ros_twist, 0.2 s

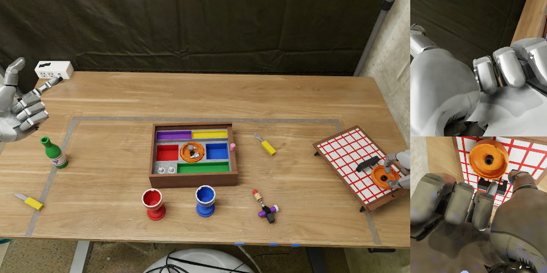R 438 -539 133, 7 0 -100, -97 23 -7, 23, tips -62 -148 226, -58 -179 227, -31 -147 129, -10 -149 125, 9 -156 118. L 525 339 441, 53 -75 40, 45 -15 -88, 95, tips -64 112 217, -67 226 217, -20 149 122, 1 151 118, 20 157 110. Camera 26 -13 889, 59 0 -80, -1 -100 0

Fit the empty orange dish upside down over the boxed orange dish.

right_twist: {linear: {x: -0.007, y: -0.025, z: -0.008}, angular: {x: 0.00, y: -0.01, z: -0.02}}
right_gripper: {position: 0.026}
right_thumb: {thumb_x: 0.000, thumb_y: 0.000, thumb_z: 0.000}
right_index: {index_x: 0.000, index_y: 0.000, index_z: 0.000}
right_middle: {middle_x: 0.000, middle_y: 0.000, middle_z: 0.000}
right_ring: {ring_x: 0.000, ring_y: 0.000, ring_z: 0.000}
right_little: {little_x: 0.000, little_y: 0.000, little_z: 0.000}
left_twist: {linear: {x: 0.000, y: 0.000, z: 0.000}, angular: {x: 0.00, y: 0.00, z: 0.00}}
left_gripper: {position: 0.095}
left_thumb: {thumb_x: 0.000, thumb_y: 0.000, thumb_z: 0.000}
left_index: {index_x: 0.000, index_y: 0.000, index_z: 0.000}
left_middle: {middle_x: 0.000, middle_y: 0.000, middle_z: 0.000}
left_ring: {ring_x: 0.000, ring_y: 0.000, ring_z: 0.000}
left_little: {little_x: 0.000, little_y: 0.000, little_z: 0.000}
